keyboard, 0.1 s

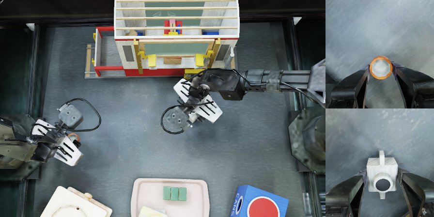R 94 947 246, -11 99 -14, -72 2 69, 42. L -264 920 152, 20 94 26, 79 0 -62, 34. Camera 976, 0 96 26, 100 0 0

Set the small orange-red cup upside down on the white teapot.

R> f3 x42 L> x34
